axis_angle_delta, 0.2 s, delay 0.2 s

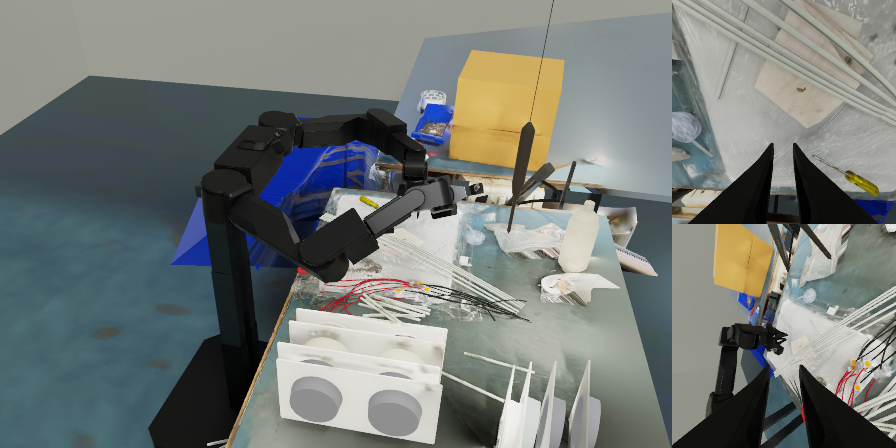R 683 -68 309, 1 82 -57, 36 -53 -77, 32. L 580 175 88, 5 -2 -100, -100 -8 -5, 21. Base. Camera 784 -1476 1176, -22 79 -56, 96 27 0

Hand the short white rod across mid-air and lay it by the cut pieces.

right gripper: 3.1
left position: 8.0 -5.2 0.0; rotation: 0.21 0.01 -0.98 19.3; gripper: 2.2
base: 0.0 0.0 -0.1
